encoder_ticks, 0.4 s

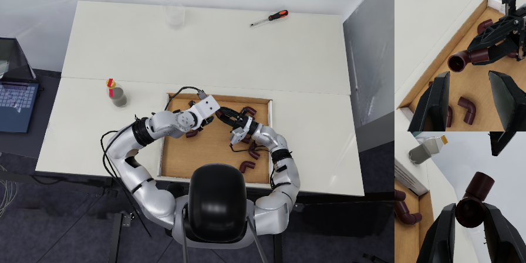R joints -39 -33 30 37 -17 -60 7, 336 -19 146, 38 92 10, 38 -26 89, 22. L joints -87 57 -47 -17 -106 68 26, 311 23 200, 53 -51 -68, -79 -59 -17, 37. Camera -24 53 1003, 32 0 -95, 5 -100 2
1607,1674,2386,2466,1856,1370,2129,22,1054,2700,1508,1851,842,2826,2348,37

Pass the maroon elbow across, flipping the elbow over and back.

1643,1622,2306,2235,1260,1536,1824,11,980,2658,1468,1954,836,2939,2304,38
